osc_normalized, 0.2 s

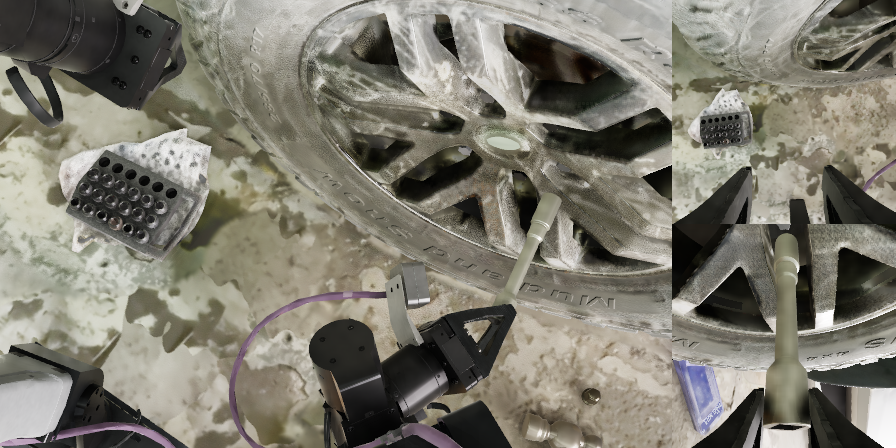R 308 -71 399, 92 -38 -13, 4 -24 97, 21. L 275 269 632, 48 -1 -88, -2 -100 0, 35. Camera 68 -33 1138, 30 19 -93, 54 -84 0

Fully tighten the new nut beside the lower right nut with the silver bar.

[0.030, 0.010, 0.003, 0.012, 0.003, 0.020, 1.00, 0.000, 0.000, 0.000, 0.000, 0.000, 0.000, 0.20]
